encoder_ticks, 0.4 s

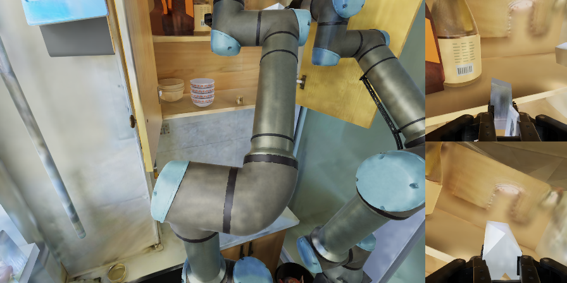R joints 84 -105 68 -141 -85 156, 496 -104 1096, 100 -2 -5, 0 -91 41, 35. L joints 56 -101 58 -117 -77 -184, 516 101 1053, 88 -33 -34, -35 -94 0, 23. Camera -269 436 1055, 82 -31 -49, -35 -94 0
3001,858,2821,449,1085,3827,35,2688,903,2703,720,1168,-45,23

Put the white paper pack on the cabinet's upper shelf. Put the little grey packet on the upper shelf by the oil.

3011,902,2773,468,1048,3872,0,2695,954,2618,753,1161,-42,0
